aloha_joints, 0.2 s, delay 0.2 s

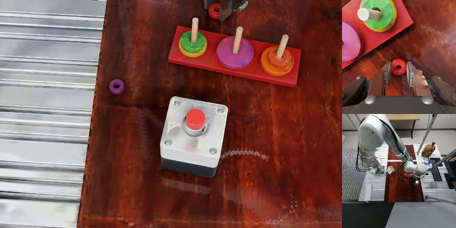R joints -9 -37 2 112 -8 56 -48, 557 -189 15, -4 -5 -100, 74 -67 0, 24. Camera 597 267 552, 3 -45 -89, -100 -7 0
[-0.156, -0.643, 0.030, 1.951, -0.145, 0.984, -0.838, 0.26]

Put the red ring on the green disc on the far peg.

[-0.161, -0.590, 0.038, 1.948, -0.139, 0.927, -0.845, 0.00]
